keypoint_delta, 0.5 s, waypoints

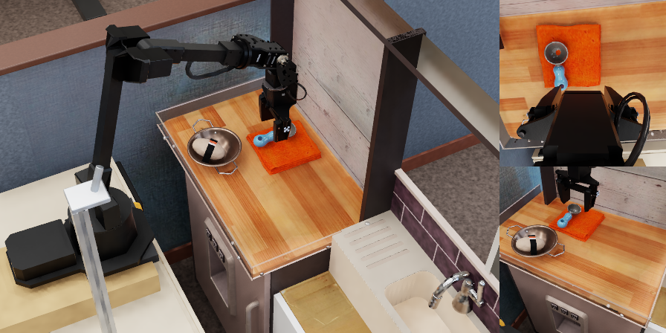R 36 989 1043, -2 100 -1, 37 0 -93, 55. Camera 1079, -1 72 69, 100 1 0

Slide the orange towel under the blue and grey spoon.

R499492502504499507508500499
